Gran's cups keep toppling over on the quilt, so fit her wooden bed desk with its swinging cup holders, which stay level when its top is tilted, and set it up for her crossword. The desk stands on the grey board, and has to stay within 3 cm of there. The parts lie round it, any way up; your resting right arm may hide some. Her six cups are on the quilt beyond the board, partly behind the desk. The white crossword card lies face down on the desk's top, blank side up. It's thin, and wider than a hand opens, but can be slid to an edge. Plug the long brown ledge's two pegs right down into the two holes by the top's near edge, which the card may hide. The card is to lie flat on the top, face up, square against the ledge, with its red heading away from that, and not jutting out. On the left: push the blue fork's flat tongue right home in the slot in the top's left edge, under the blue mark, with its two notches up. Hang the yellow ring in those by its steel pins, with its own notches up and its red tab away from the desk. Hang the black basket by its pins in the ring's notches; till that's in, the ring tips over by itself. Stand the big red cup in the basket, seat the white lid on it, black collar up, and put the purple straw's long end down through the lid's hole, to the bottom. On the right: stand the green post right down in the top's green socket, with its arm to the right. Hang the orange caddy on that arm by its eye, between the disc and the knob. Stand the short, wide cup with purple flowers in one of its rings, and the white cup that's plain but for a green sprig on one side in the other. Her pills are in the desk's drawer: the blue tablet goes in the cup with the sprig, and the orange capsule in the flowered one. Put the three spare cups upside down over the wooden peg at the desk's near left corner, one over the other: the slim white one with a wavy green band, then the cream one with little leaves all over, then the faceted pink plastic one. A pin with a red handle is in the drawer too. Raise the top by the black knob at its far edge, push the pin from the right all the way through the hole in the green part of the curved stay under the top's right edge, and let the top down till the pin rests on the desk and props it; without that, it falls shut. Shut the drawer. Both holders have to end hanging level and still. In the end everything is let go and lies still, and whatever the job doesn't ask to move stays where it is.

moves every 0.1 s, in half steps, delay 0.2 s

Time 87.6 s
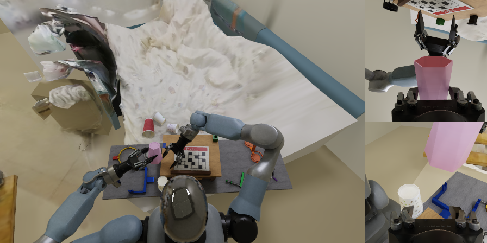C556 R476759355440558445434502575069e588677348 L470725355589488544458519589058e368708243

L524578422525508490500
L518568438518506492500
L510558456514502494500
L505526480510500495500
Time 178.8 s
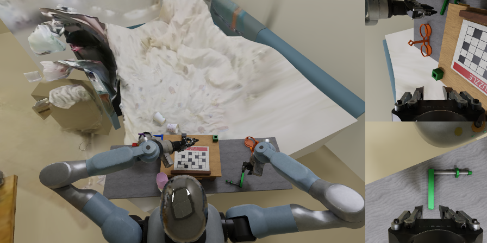C556 R590795354493600503406493533031e633675282 L520742381573554543445583490037e380690318

R494534497
R496524499e499502513
R500512500500500500469e495492509
R504504498500500500469
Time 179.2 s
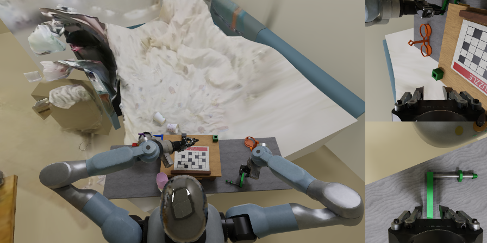C556 R588803353492600503406491533031e635681284 L520742381573554543445583490037e380690318

R504500501501500499479
R503500500501500499489
R503500500501500499489
R503500500500500500488
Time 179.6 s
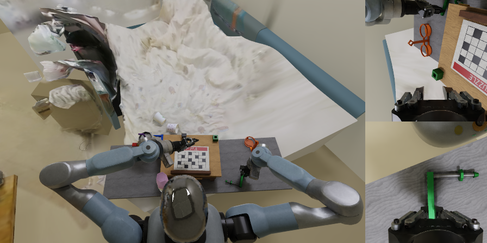C556 R588803353492600503406491533012e635680285 L520742381573554543445583490037e380690318

R503478500
R503456500
R503442503
R500444500
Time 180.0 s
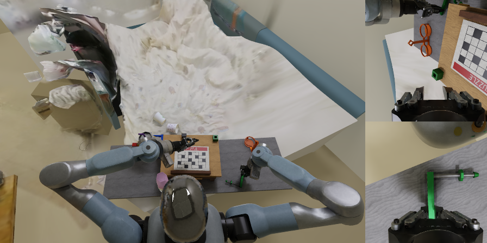C556 R589798353491600503406491533012e633676284 L520742381573554543445583490037e380690318

R501466501e480464493
R503488500e489480501
R501500496
R501502496
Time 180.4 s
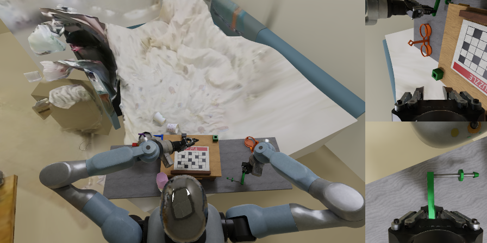C556 R589792354491600503406491533012e630670282 L520742381573554543445583490037e380690318

hold
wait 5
R500492503494514500490 L516510509
R500486506489528503490 L529522518
R504470520483542507490 L544534526
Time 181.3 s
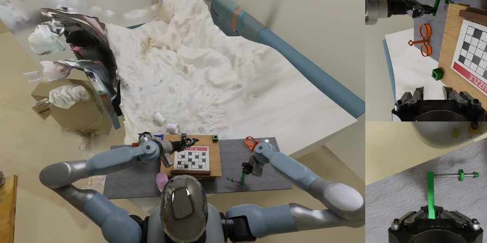C556 R588792352491600501407491537012e629668283 L521742381573553543445583490037e382690320

R504458522479552508490 L547542531
R499444534476560508490 L544540529
R491436537472562510490e461464546 L537534528
R480432549471564509490e465476552 L519520517
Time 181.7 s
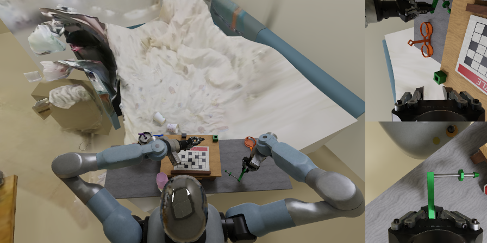C556 R586783355481598490427493568012e622660290 L530748386573553543445583490037e388690329

R466432556471566509490 L505510507e505512510
R451440564472564510490 L499502504e497510503
R443448570474564511490 L499500504
R432462573477562511490 L499500504
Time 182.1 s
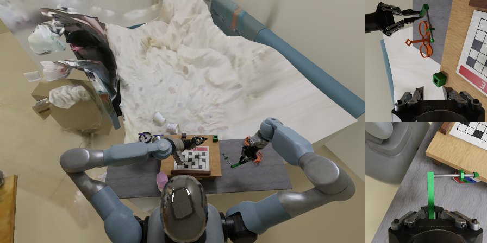C556 R575769365464591480472510596012e613655302 L533751388573554542445583490037e392691333

R426470576479558511490 L497500503
R423484571484550509490
R425494569485544508490
R435502555489534506490
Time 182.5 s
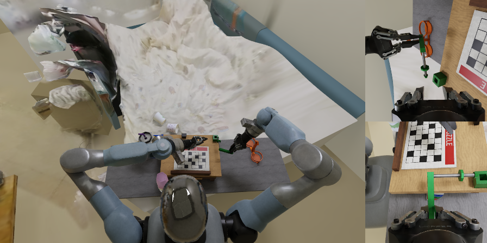C556 R561763378450586485507521597012e608654311 L532751388573554543445583489037e392692333

R449504545493526505490
R473502524496514502490
R492500509
Re508508500
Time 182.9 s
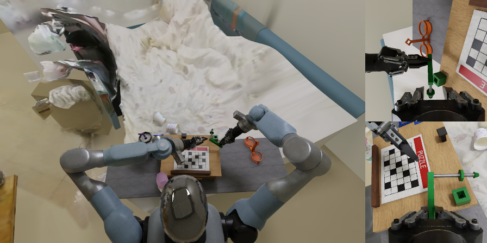C556 R551764386445583489524528593012e605655317 L532751388573554543445583490037e392692333

Re510508498
hold
hold
hold
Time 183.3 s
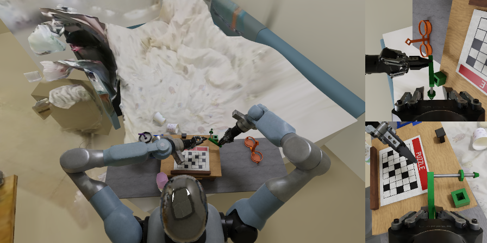C556 R551764386445583489524528593012e605655317 L532751388573554543445583490037e392692333

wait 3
L515508508
L528516514
L529518513
L520516510
L516516509
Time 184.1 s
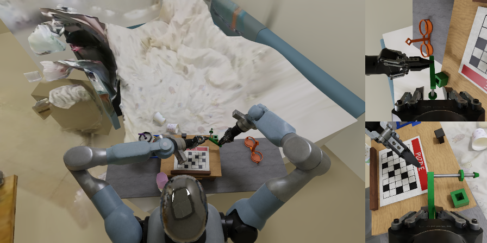C556 R551764387445583490525528593012e605656317 L536753390573554543445583490037e395692336

L515516508
L512514508
L510512507
L512512505
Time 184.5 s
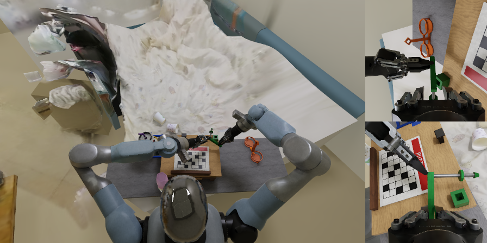C556 R551764387445583490525528593012e605656317 L539755392573553543445583490037e399693339

L512512505
L507510504
L503508503497500500463
L503506500497500500463
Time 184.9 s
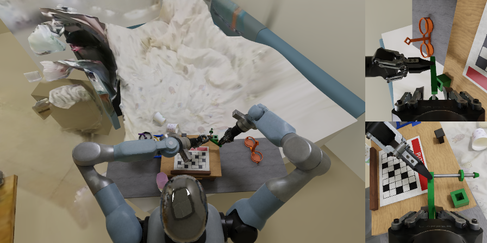C556 R551764387445583490525528593012e605656317 L541756393573554543445583490031e400693340

L501504499499500501475
L503504497500500500489
L503504497500500500489e499508501
L503502497500500500489
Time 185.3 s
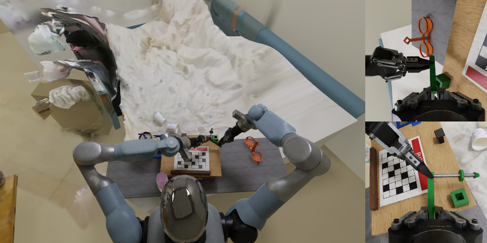C556 R551764387445583490525528593012e606656317 L541756393573554543445583489012e400694341

L501502496
L501502496
L501502496
L501502496
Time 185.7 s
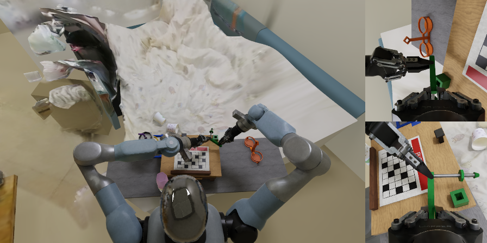C556 R551764387445583490525528593012e606656317 L541756393573554543445583489012e400694341

L501502496
L501502496
L501502499
L501502499
hold
R500500500501500501514
R500500500501500501514
R500500500500498500512
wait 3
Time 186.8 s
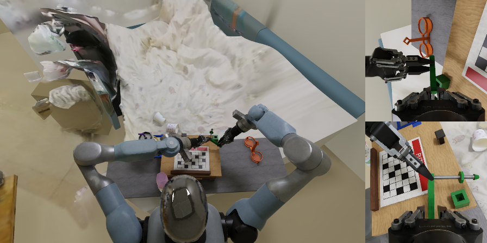C556 R550763386445583489524528593025e606656317 L541757393573554543445583489012e400695341

hold
R514482502
R526464504
R535452512 L503496503510514504490
R536452511 L507492504519526509490
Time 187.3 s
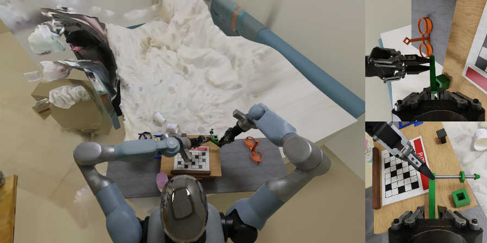C556 R553759386445583488523528593025e606655316 L542757392573554541444583492012e401694341

R539460522506514500500 L508484515529536513490
R544466534511526499500 L514478518538544515490
R567470533517542499507 L513476525541548518490
R584472529520552499507e561510396 L513474525541552518490
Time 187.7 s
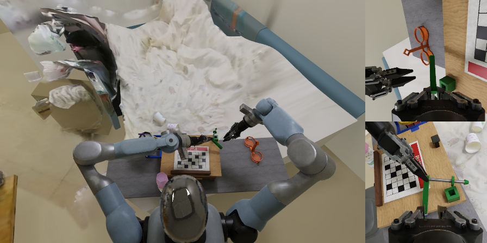C556 R560752391445583497531524592025e609654308 L544754393578553532439577521012e402691341

R598490507518556500505e570522377 L513470530539552519490e528490514
R601508489517554502500 L512470532539552519490e536490519
R596530468514552502500 L516462533538554518490
R588542461513548501500 L513462536536554519490
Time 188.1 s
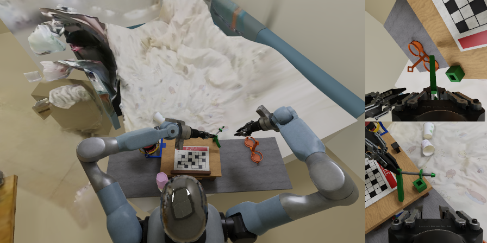C556 R580750396451582530565511575031e619656288 L548750395581557515448556565012e408687343

R578556452511542502500 L512460540538552518490
R577562450510540504500e500506422 L511464539538550518490e580446510
R570572452509538502500e497504441 L509480529539546513490e571444502
R570578455508538500500 L503492527544544510490
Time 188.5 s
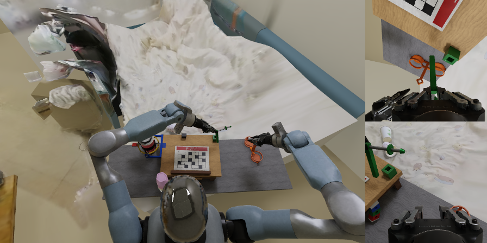C556 R599759389464577552586506551031e624661269 L551744399575566499476530592012e420682347

R555582466510534501500 L497506516537536506490
R548586476510532501500 L499508507531528504490
R524572503510526501500 L499506504517514502490
R504556522508518500500
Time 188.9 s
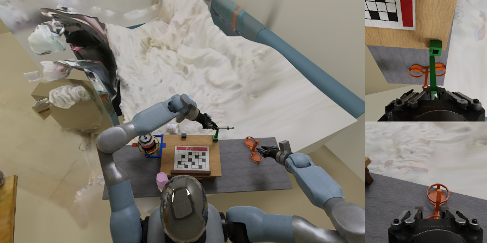C556 R614776384483572567597500525031e626664263 L551744402571571498502501600012e428676347

R492530517504508501500
R492512503
hold
hold
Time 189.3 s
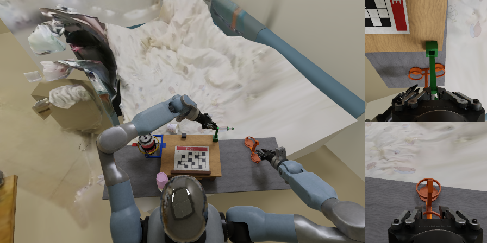C556 R614781387486570570598500519031e629669265 L551744402570571498503500600012e429676347

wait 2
L500514500499500504490
L500526500498498509490
L501524501499498507490
L500514503
L497512503
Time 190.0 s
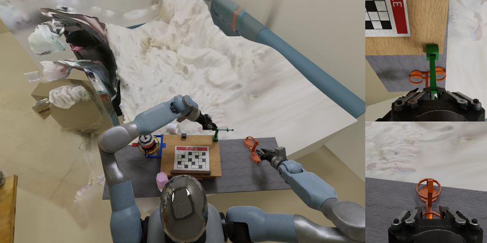C556 R614781387486570570598500519031e629669265 L551748402568574498503500600012e430675347

L499512501
L499520501e492520509
L497524500e492524509
L496526499
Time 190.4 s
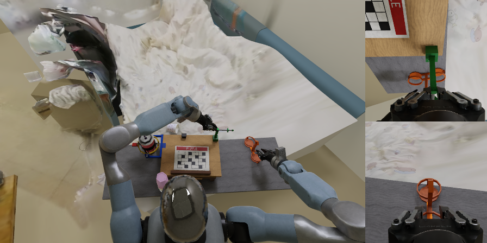C556 R614782387486570570598500519031e629669265 L552750402568573498503500600012e431677348

L496520502
L496520502
L496520502
L497518500
